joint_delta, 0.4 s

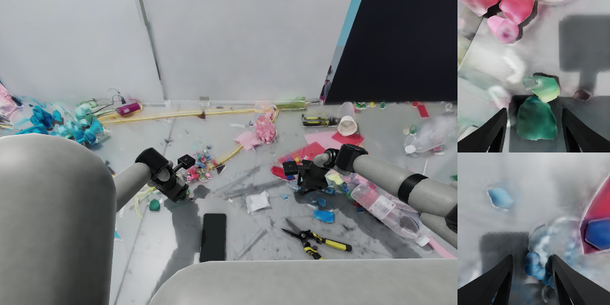R joints -24 34 -37 -75 -26 11 -63, 518 -198 16, -1 25 -97, 100 0 -1, 37. L joints -14 39 -30 -93 8 57 -30, 501 232 19, 21 -17 -96, -64 -77 0, 49. Torso joints 686. Base. Camera 64 60 676, 69 0 -72, -1 -100 0

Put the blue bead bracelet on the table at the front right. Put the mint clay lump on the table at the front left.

R501500501500500500503501 L502500500500500500500502 B500500500
